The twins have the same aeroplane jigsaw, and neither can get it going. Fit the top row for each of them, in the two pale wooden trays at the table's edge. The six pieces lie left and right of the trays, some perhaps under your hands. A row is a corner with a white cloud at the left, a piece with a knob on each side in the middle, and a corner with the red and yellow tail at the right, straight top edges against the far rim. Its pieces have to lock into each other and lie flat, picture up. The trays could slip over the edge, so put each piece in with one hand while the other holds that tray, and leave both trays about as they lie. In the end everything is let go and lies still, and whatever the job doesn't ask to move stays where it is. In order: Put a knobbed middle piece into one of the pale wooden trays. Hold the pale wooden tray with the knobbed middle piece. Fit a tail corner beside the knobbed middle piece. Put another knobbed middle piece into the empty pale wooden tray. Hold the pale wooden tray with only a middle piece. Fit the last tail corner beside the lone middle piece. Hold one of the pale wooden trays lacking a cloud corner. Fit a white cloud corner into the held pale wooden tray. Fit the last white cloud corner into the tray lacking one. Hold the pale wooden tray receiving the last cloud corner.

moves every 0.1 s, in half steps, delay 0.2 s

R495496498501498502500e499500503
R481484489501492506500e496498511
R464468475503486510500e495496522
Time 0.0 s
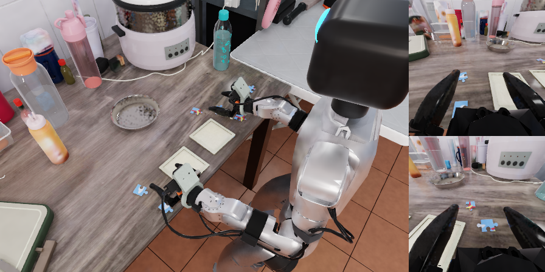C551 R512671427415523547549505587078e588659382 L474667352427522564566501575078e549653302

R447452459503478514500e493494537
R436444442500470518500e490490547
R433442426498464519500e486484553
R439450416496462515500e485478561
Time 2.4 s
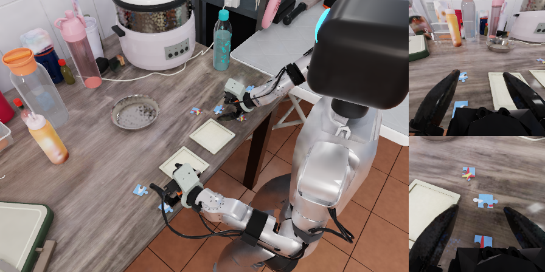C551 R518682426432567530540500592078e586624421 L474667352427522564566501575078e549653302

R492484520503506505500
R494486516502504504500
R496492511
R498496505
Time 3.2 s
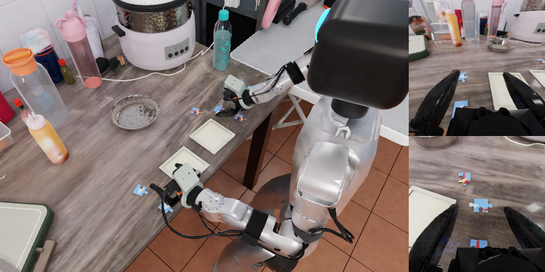C551 R517680429431565533543500590078e586624421 L474667352427522564566501575078e549653302

hold
L503498512500504500500e496500500
L515496540503518501500e487498500
L532496580504534500500e471496501
L553498610504552500500e457492499
L578506624503564496500e447488501
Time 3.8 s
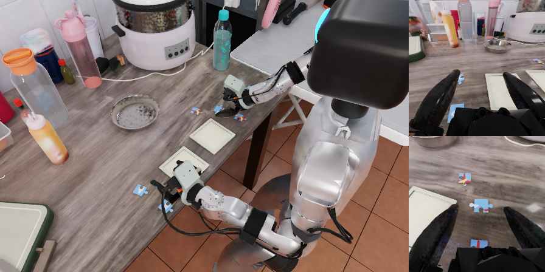C551 R517680429431565532543500590078e586624421 L475666356430521569570501571078e547653302

L597518618497570495500e443484501
L609532601492570493500e441480502
L606544573488566493500e441474502
L595556545481558494500e443472501
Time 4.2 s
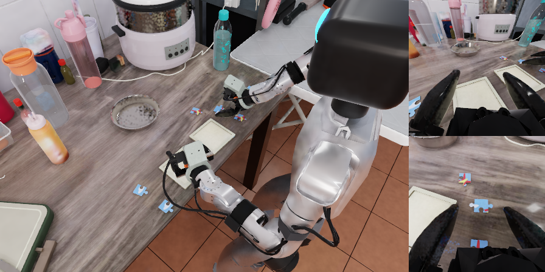C551 R517680429431565532543500590078e586624421 L488666377461521590592500540078e538650303

L578558520479550493500e450472502
L558556501479538493500e459474502
L537546489481526494500e470478501
L519530489488516497500e480486501
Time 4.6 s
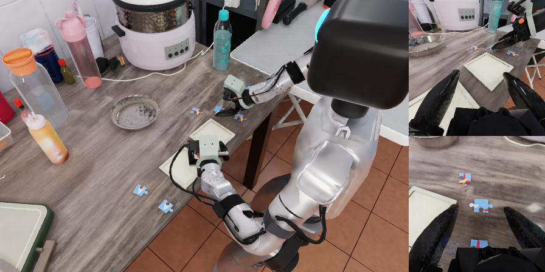C551 R517680429431565532543500590078e586624421 L505675385495532595600500505078e528646303

L505514493495506498500e491492500
L494504496
L488498499
L486496498
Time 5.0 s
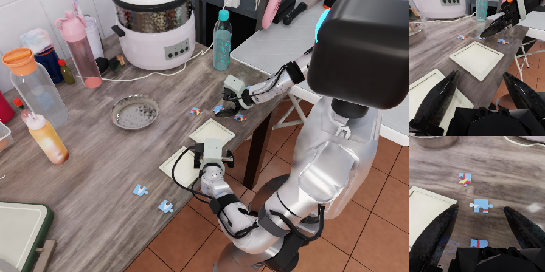C551 R517680429431565532543500590078e586624421 L510680384506539592600498494078e525643303

L487494500
L487494500
L488496499
L490496498
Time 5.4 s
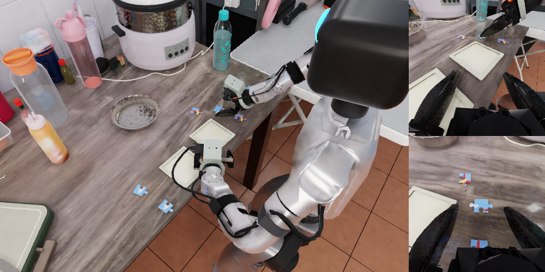C551 R517680429431565532543500590078e586624421 L509680384506539592600498494078e525643303

L496496500
hold
hold
hold
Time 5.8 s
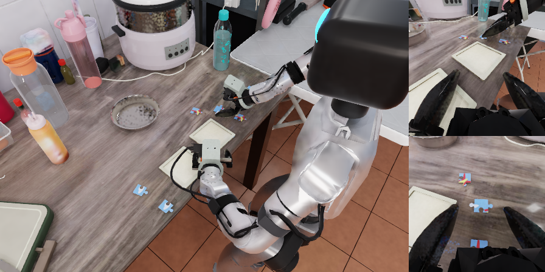C551 R517680429431565532543500590078e586624421 L508680384505539592600498495078e524643303

hold
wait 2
R501512502500502500466 L499502498500500500460
R499522503500502500466 L499502498500500500460
R499530503500502500479 L499500498500500500460
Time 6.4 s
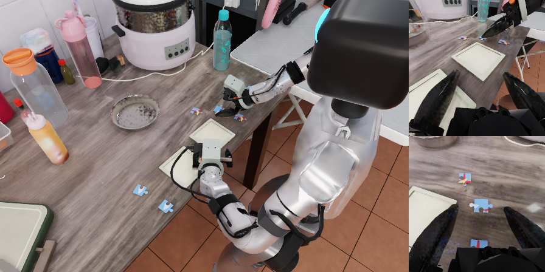C551 R517680429431565532543500590072e586624421 L508680384505538592600498495071e524643303

R501530502 L500500500500500500460
R504526500 L500500500500500500467
R506520499 L500500500500500500484
R505514497 L504506503
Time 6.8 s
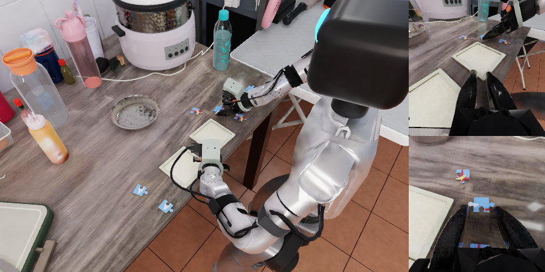C551 R517684430431565533544501590045e585626420 L508680383505539592600498495008e524643303

R504510494 L507512505
R504510494501498497476 L507518505
R504510494501498497476 L509522505
R504510494499498498487 L505526497
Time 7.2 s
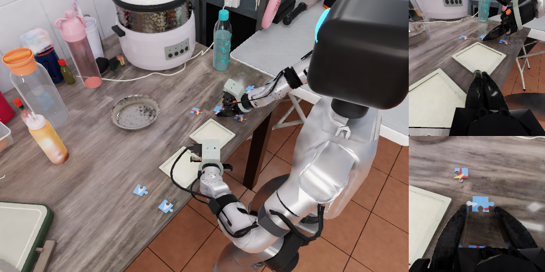C551 R517684430431564534544501590040e585627420 L508680384505538592600498496000e525644304

R504510494499498498493 L506526495
R505498496499500498494 L506518495
R503486496498500496494 L507512497
R496478482497504495490 L507512497
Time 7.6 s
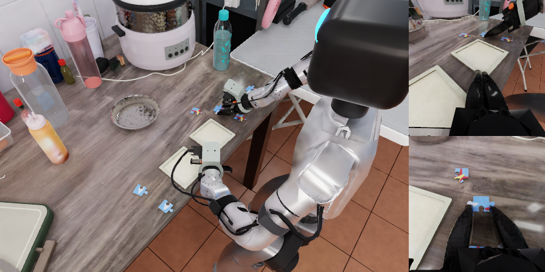C551 R517684430431564534544500590028e585627420 L508683384504537593600498496000e526645305

R484468472496510497490 L507512497
R468468438493520495504 L507512497
R455472411491528491500 L507512497
R449480396489532487500 L507512497
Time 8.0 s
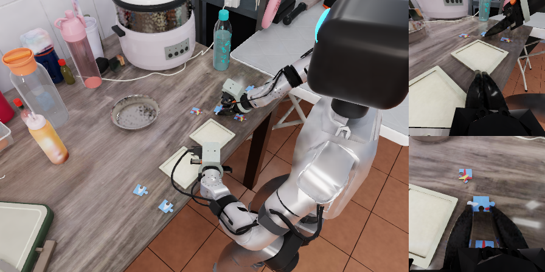C551 R516682426435567536547499588028e583627420 L508683384504536593600498496000e526645305

R456486404490538485490e413560449 L507512497
R467498432492532488490e434554447 L507510497
R480508463498526492504 L505510497
R490502498503516496500 L505508497
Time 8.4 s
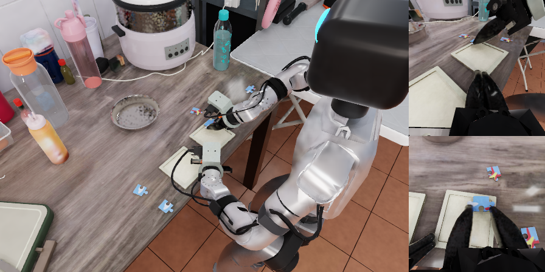C551 R507680406446574540561501579028e570634415 L508683384504536593600499496000e526645305

R492496497501506502500 L505508497
R496492506 L505508497
R495492503500502504490 L505508497
R495492503502502504504 L505508497
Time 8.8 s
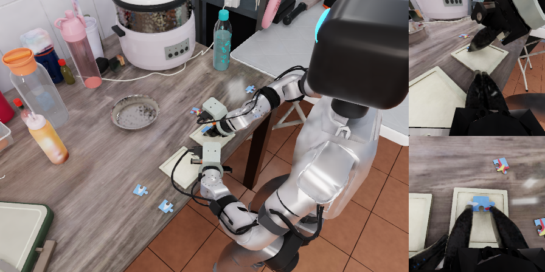C551 R506681403453576544567499574028e565639410 L508683384504536593600499496000e526645305

R495492503 L505508497
R494492501 L505508497
R495494498499500503490 L505508497
R495496498 L505508497
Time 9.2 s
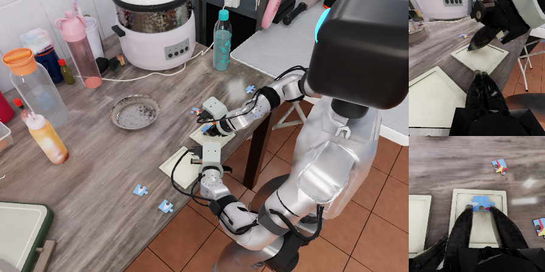C551 R506681403452576545568499574028e565639410 L508683384504536593600499496000e526645305

R497498499500500500504 L505508497
L505508497
L505508497
R502502499500500500490 L505508497
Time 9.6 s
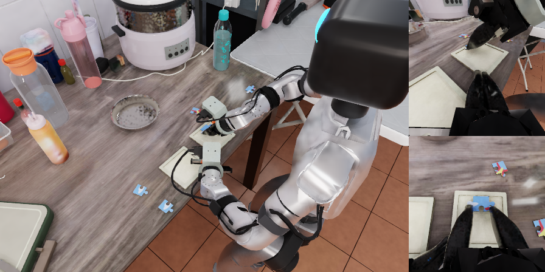C551 R505680403452575545568500573028e565639410 L508683384504536593600499496000e526645305

L505508497
R498508501500500500504 L505508497
R497514504500502500500 L504508498
R498512505 L505508497
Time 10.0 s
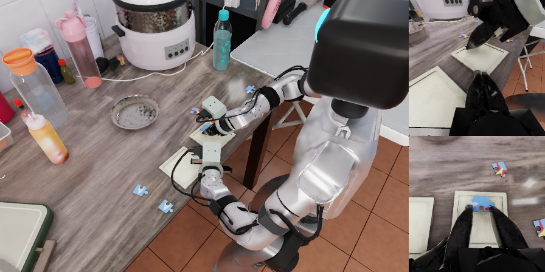C551 R505680403452575545568500573028e565639409 L508683384504536593600499496000e526645305

R501508502500502500490 L505508497
R503504501 L505508497
R502504499500500500504 L505508497
L505508497
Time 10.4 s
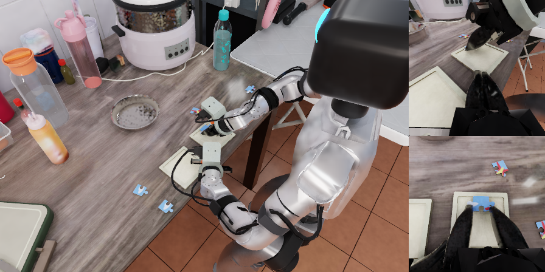C551 R504681404452575545569500572028e564639409 L508683384504536593600499496000e526645305

R503504501499500498490 L505508496
L505508496
R502502499499500498504 L505508496
L505508497
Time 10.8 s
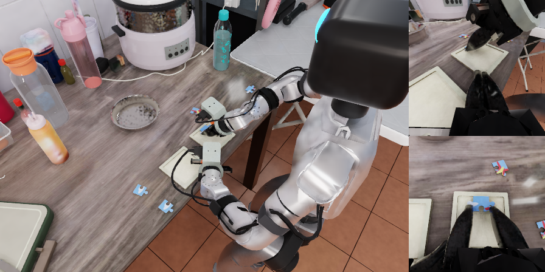C551 R504682404452575545569500572028e564639409 L508683384504536593600499496000e526645305

R502502499500500500490 L505508496
L505508496
R500500500500500500504 L505508497
L505508497
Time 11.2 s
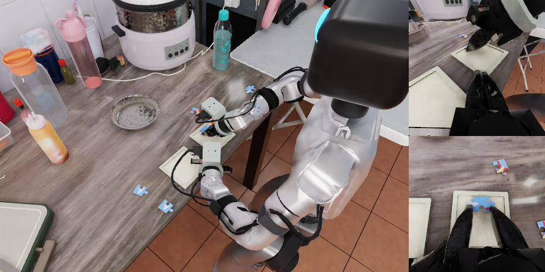C551 R505682404453576545569500572028e564639409 L508683384504536593600499496000e526645305

R498498501502500499490 L505508496
R498500501 L505508496
R496504502500500500504 L505508497
R498504501 L505508497
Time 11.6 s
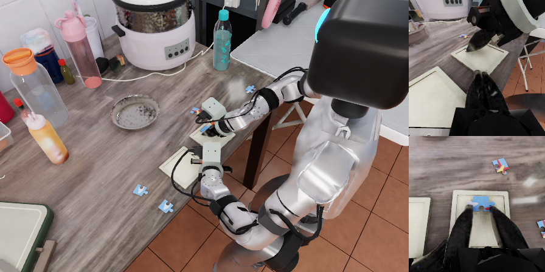C551 R505682404453576545569500572028e564639409 L508683384504536593600499496000e526645305

R498502501500500500490 L505508496
R498500501 L505508496
R496502502500500500504 L505508496
R496500502e505512493 L505508497
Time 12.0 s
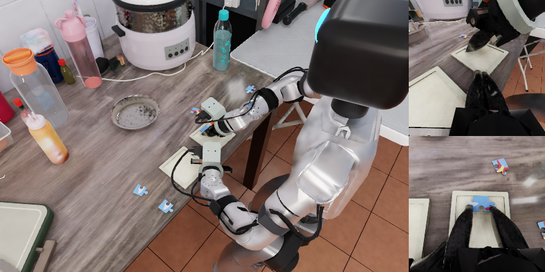C551 R504683404453576545569500572028e564639409 L508683384504536593600499496000e526645305

R496500500500498500490e505512493 L505508497
L505508496
R498498501501500502504 L505508496
R500498500501502502514 L505508496
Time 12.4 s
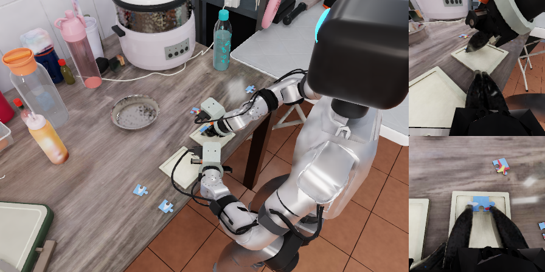C551 R504683404453576545569499573028e565641408 L508683384504536593600499496000e526645305

R500498500501502502512 L505508497
R500498500500500500507 L505508497
R499500498 L503508496
L503506496
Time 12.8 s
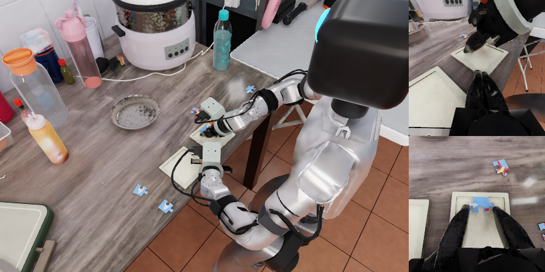C551 R504683404453575546569499572039e565641408 L508683384504536593600499496000e526645305

L503508496
R502492499 L504508498
R502482499 L503508496
R516480506501492502505 L503506496
R533482517503488505505 L503508496
R569486533504472509500 L504506498
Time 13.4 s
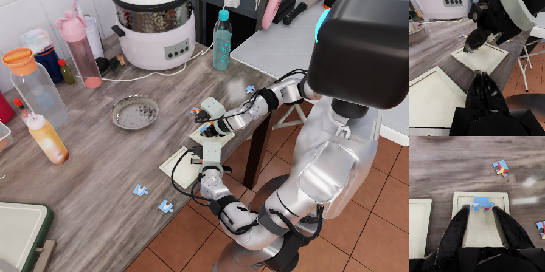C551 R504681404452575545568499573040e567640409 L508683384504536593600499496000e526645305

R594486543507460514500 L504506498
R608486543509452518500e656432542 L503508496
R603486534506448522500e643414520 L503506496
R573488527505458520500 L503506496
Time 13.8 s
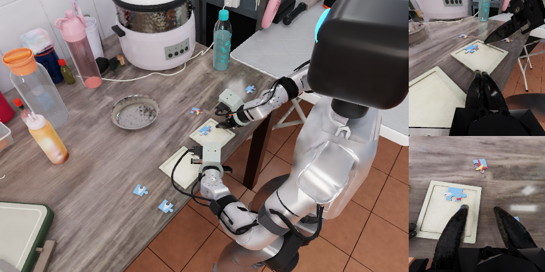C551 R520680413444572541557498582044e582634416 L508683384504536593600499496000e526645305

R540488518504468518500 L504506498
R512492506502482513500 L503508496
R509498509502494504500 L503508496
R506502504 L503506496
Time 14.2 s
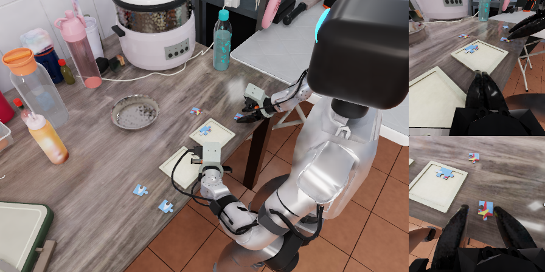C551 R533679418430565528538501593044e600623418 L508683384504536593600499496000e526645305

R509506505 L503508496
R509506505 L503506496
R509506505 L503506496
R509506505 L503506496
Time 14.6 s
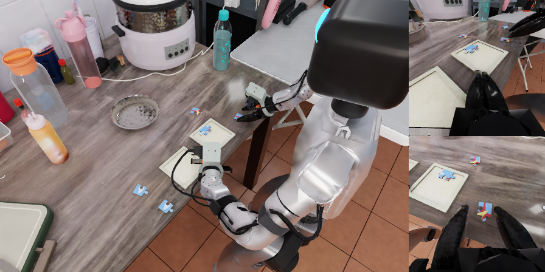C551 R533679419428564527536501593044e601622418 L508683384504536593600499496000e526645305

R506504504 L503506496
R503502501 L503508496
L503506496
L503508496
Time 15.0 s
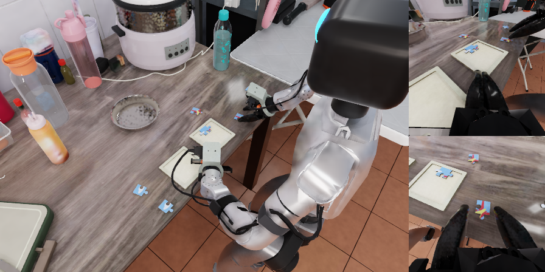C551 R534680419429565528536500593044e601622418 L508683384504536593600499496000e526645305

L503508496
L503508496
R504510503500514500500 L503506496
R505520506500528500500 L503506496
R504526505499524503500 L503506496
R503526505501512502500 L503508496
R504518505 L503508496
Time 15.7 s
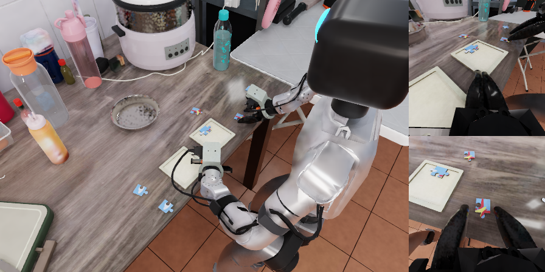C551 R534682419432565533545501590044e601625418 L508683384504536593600499496000e526645305

R503514501 L503506496
R502508499 L503506496
R501508497 L503508496
R502508495499500498478 L503506496
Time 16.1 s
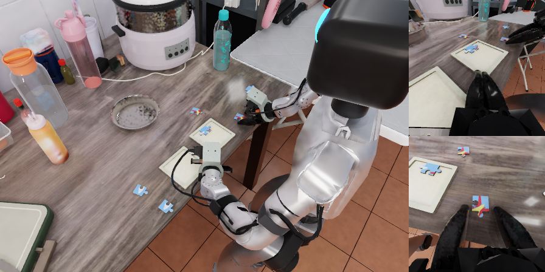C551 R535684420432564537548500588044e601628417 L508683384504536593600499496000e526645305

R504506494498500496478 L503506496
R503506492496498497487 L503506496
R503508492496498497494 L503506496
R504506494497498499494 L503506496
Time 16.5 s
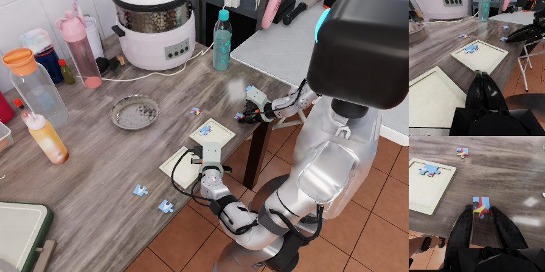C551 R535684421432563538548500587028e600628417 L508683384504536593600499496000e526645305

R503506496499500498494 L503508496
R503494496499500498504 L503508496
R501484497 L503506496
R488474493498504496500 L503508496
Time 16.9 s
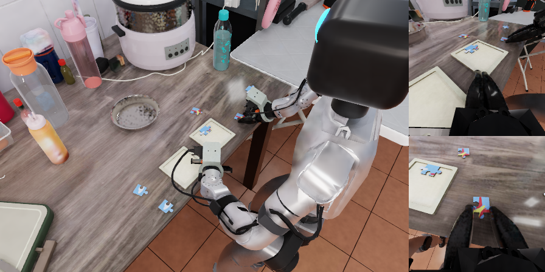C551 R535684420432563537548500588028e600628417 L508683384504536593600499496000e526645305

R470466492496510497500 L503508496
R434464483496518495500 L503506496
R415470470491526491500 L503506496
R402480463490530489500 L503508496
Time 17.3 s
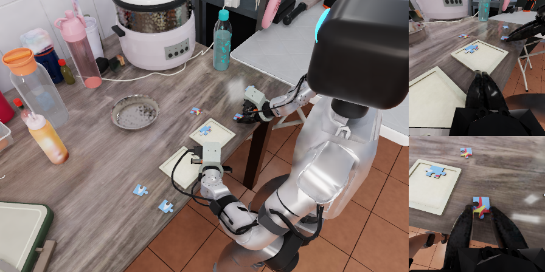C551 R532682418436567537550500586028e597628417 L508683384504536593600499496000e526645305

R411490477492534484500 L503506496
R432502484496528487500 L503506496
R456510501499524489500 L503508496
R481506511502516495500 L505508496
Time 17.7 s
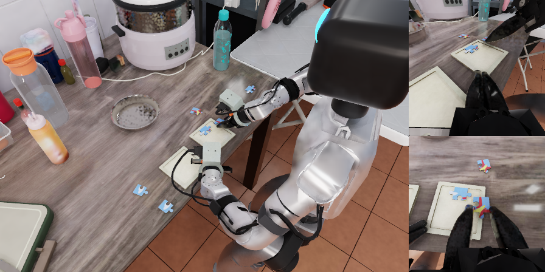C551 R515679409446574540561502579028e580638415 L508683384504536593600499496000e526645305

R487496511501508502500 L503508496
R490488512503506505500 L503508496
R488486508501504506500 L503508496
R491486509503504505500 L503506496
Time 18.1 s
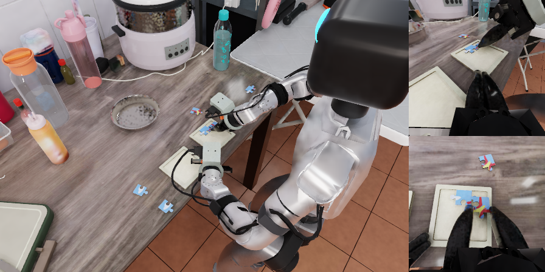C551 R512682409453577543567499575028e573640412 L508683384504536593600499496000e526645305

R490486507503502505500 L503506496
R492488506 L503508496
R492490506 L503508496
R495492504 L503508496
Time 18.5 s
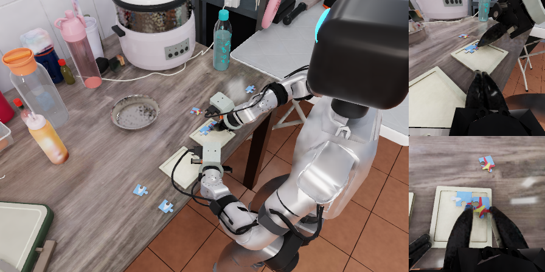C551 R511682409453576544567499574028e573640412 L508683384504536593600499496000e526645305

R497494504 L503508496
L503506496
L503506496
L503506496
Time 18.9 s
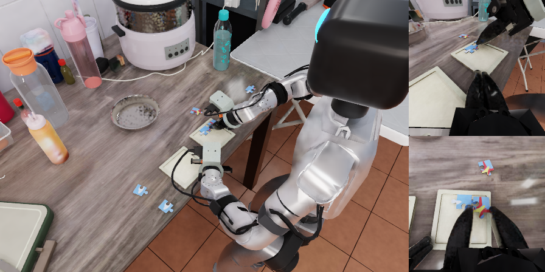C551 R511681410452575545568500574028e572640412 L508683384504536593600499496000e526645305

L503508496
R496506500 L503508496
R489512501500502500500 L503506496
R492512502 L503506496
R496508497 L503508496
R502506499 L503506496
R501504497 L503508496
R501504497 L503508496
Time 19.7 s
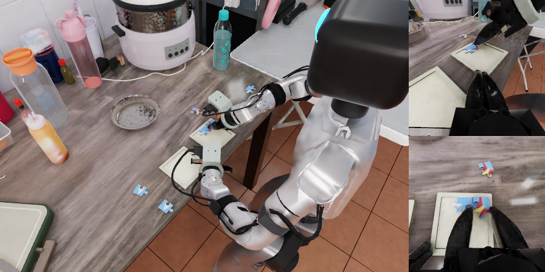C551 R509681410452575546569499573028e572640411 L508683384504536593600499496000e526645305

R501504497 L503508496
R501504497 L503506496
L503508496
L503506496
L503506496
L503506496
L503508496
L503508496
L503506496
R499502498 L503506496
L503506496
L503506496
L503508496
L503508496
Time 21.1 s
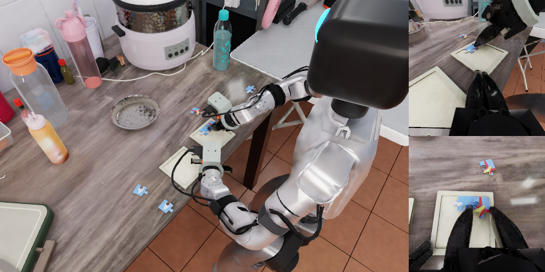C551 R509682410452575545568499573028e571640411 L508683384504536593600499496000e526645305

L503508496
L503506496
L503506496
L503506496
L503508496
L503506496
L503506496
L503506496
L503508496
R500502500 L503508496
R500504500 L503508496
L503508496
L503506496
R501502502 L503506496
R499502503 L503508496
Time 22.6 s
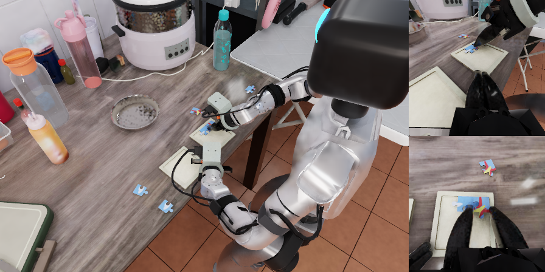C551 R509682410452575545568499573028e571640411 L508683385504536593600499496000e526645305

L503508496
L503506496
L503506496
L503508496
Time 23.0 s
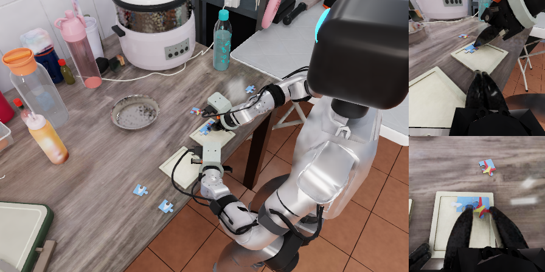C551 R509683410452575545569499573028e571640411 L508683385504536593600499496000e526645305

R498500501500500500514 L503508496
R498500501500500500512 L503506496
R498498501500500500507 L503506496
L503506496
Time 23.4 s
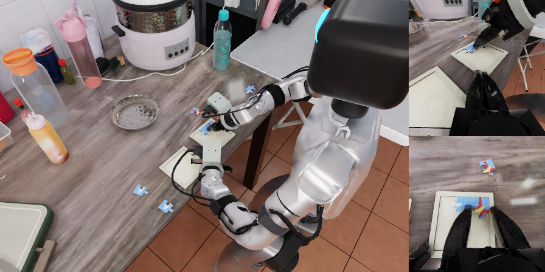C551 R509683410453575546569499573036e571640411 L508683385504536593600499496000e526645305

Re505508496 L503508496
Re505508496 L503508496
R501490502 L503508496
R502480504 L503508496
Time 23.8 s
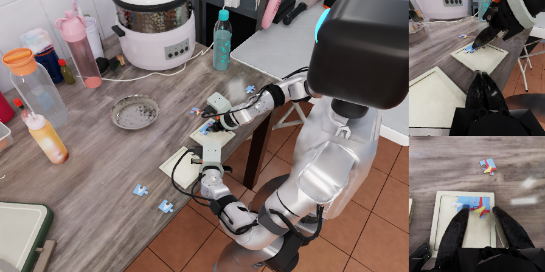C551 R509683410452576545568500573039e571641411 L508683385504536593600499496000e526645305

R512482512501498502505 L503506496
R524486526499498503505 L503506496
R551490555502494504500 L503508496
R570492575503492505500 L503508496
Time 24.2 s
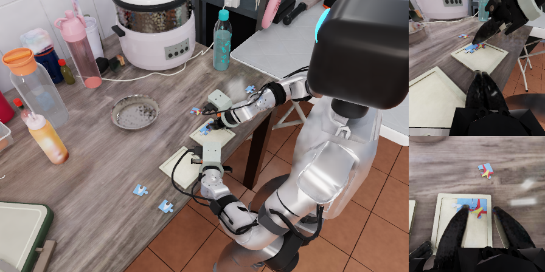C551 R510680412452575546568499573042e574639412 L508683385504536593600499496000e526645305

R584492591504488509500e611452526 L503506496
R583490598504488513500e607442515 L503506496
R581488603507486514500 L503506496
R577484609507486514500 L503508496
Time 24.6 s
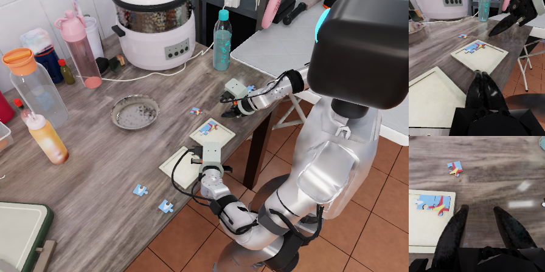C551 R525681427449573545565498576044e589632417 L508683385504536593600499496000e526645305

R577488609507488514500 L503508496
R579492608506490513500 L503506496
R561494588508494512500 L503508496
R546498567508496507500 L503506496
